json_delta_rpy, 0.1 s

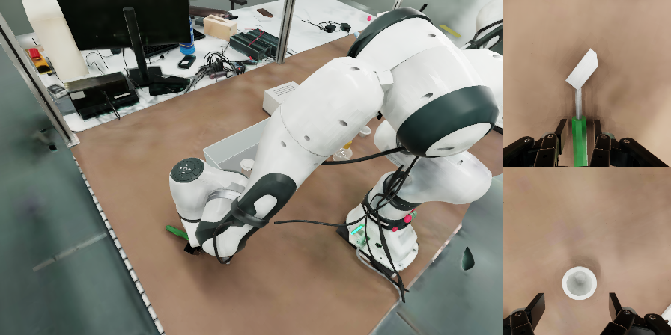R 298 136 91, 0 -1 -100, -39 -92 0, 77. L 270 984 17, -4 -2 -100, -44 90 -1, 36. Camera -57 1133 788, 48 -45 -76, -62 -78 7

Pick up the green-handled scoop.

{"left": {"grip": 0.36}}
